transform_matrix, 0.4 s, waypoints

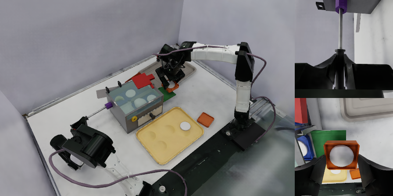R 363 -132 155, 39 -3 -92, -4 -100 2, 72. L 458 335 108, 52 -86 -3, -8 -1 -100, 18. Camera -154 415 903, 52 -39 -76, -61 -80 0
right matrix: 0.921 -0.036 0.387 0.363 -0.026 -0.999 -0.031 -0.132 0.388 0.018 -0.922 0.155; gripper: 0.072
left matrix: -0.853 -0.076 0.516 0.458 -0.517 -0.009 -0.856 0.335 0.069 -0.997 -0.032 0.108; gripper: 0.018

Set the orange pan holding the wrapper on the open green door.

right matrix: 0.920 -0.036 0.389 0.369 -0.033 -0.999 -0.014 -0.123 0.389 0.000 -0.921 0.140; gripper: 0.055
left matrix: -0.854 -0.076 0.515 0.458 -0.516 -0.009 -0.857 0.335 0.070 -0.997 -0.032 0.108; gripper: 0.000
